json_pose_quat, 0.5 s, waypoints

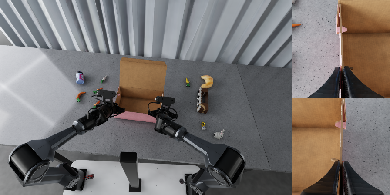R 322 -122 92, 69 -5 -72, -9 -100 -1, 5. L 341 133 94, 69 -7 -72, -10 -99 0, 5. Camera -100 -31 834, 56 -1 -83, 3 -100 3
{"right": {"position": [0.322, -0.122, 0.092], "rotation": [0.012, 0.927, -0.043, 0.372], "gripper": 0.005}, "left": {"position": [0.341, 0.133, 0.094], "rotation": [0.020, 0.927, -0.047, 0.371], "gripper": 0.005}}

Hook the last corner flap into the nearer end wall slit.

{"right": {"position": [0.324, -0.125, 0.094], "rotation": [0.016, 0.925, -0.052, 0.376], "gripper": 0.022}, "left": {"position": [0.341, 0.132, 0.096], "rotation": [0.023, 0.926, -0.047, 0.374], "gripper": 0.022}}
